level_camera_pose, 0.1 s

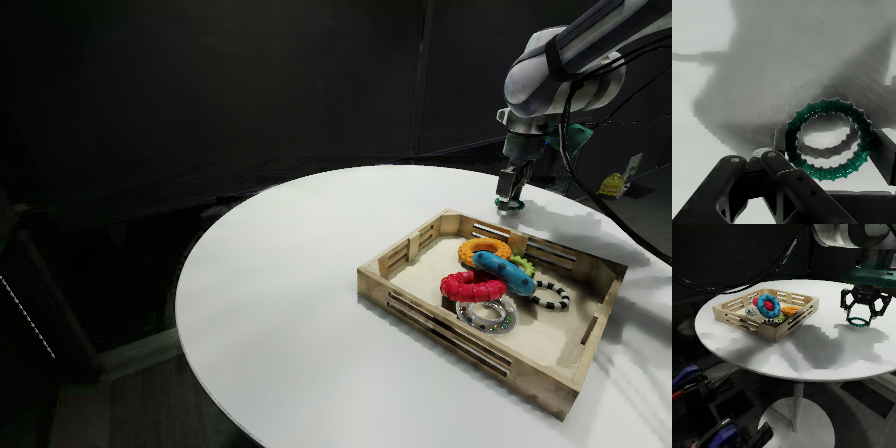R 389 346 679, -1 100 1, -71 0 -70, 64. Camera 369, -2 49 87, 100 4 0
R597586420499600501429500430064

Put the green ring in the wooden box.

R589569410501600500428501430023
